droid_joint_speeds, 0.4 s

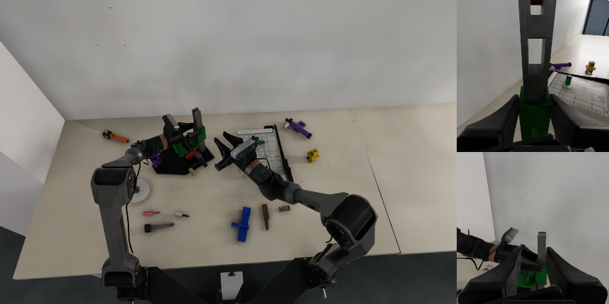R joints 39 91 -44 0 -47 1, 367 -5 273, 78 62 5, 62 -78 -3, 29. L joints -6 127 -79 73 -58 -44, 512 90 138, 51 -84 -20, -86 -52 0, 36. Camera -130 5 992, 53 -3 -85, -6 -100 0

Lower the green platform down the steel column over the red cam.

[0.00, 0.00, 0.00, 0.00, 0.00, 0.00, 0.70, 0.00, 0.11, 0.01, -0.06, -0.02, 0.11, 0.68]
